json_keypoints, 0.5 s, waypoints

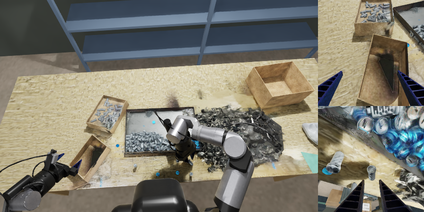R 296 -198 37, -27 -19 -94, 58 -81 0, 29. L 335 414 133, 74 -32 -59, -38 -93 2, 103. Camera 62 -37 1105, 48 -1 -88, -7 -100 -2
{"right": {"points": [327.5, -174.9, 150.1, 281.3, -178.3, 36.7, 309.9, -218.0, 36.8]}, "left": {"points": [246.4, 451.7, 204.0, 311.9, 356.7, 134.0, 358.7, 470.8, 131.7]}}

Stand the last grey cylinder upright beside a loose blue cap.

{"right": {"points": [324.8, -176.9, 129.0, 278.1, -180.5, 15.7, 307.5, -220.9, 15.9]}, "left": {"points": [246.4, 451.7, 204.0, 311.9, 356.7, 134.0, 358.7, 470.9, 131.7]}}
